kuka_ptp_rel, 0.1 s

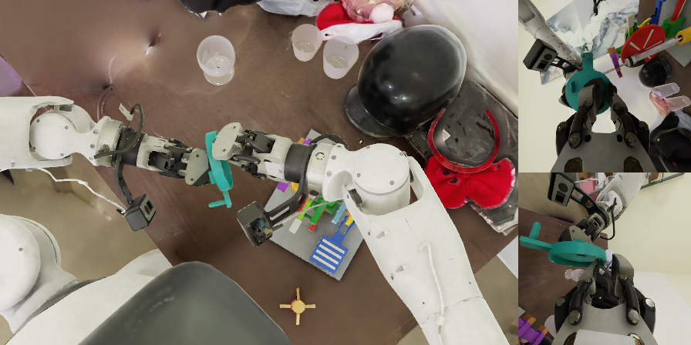R joints 27 -78 -30 -86 -74 -3 -49, 307 176 361, -45 84 -30, 10 38 92, 21. L joints -10 15 47 -131 153 37 7, 280 181 282, 50 -86 -7, 32 26 -91, 4. Camera 203 -3 1264, 13 12 -98, 69 -72 0

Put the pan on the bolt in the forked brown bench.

R: PTP_REL {A1 0.02, A2 0.00, A3 0.00, A4 -0.05, A5 0.02, A6 -0.01, A7 0.15}
R: GRIP(0.0)
L: GRIP(0.0)
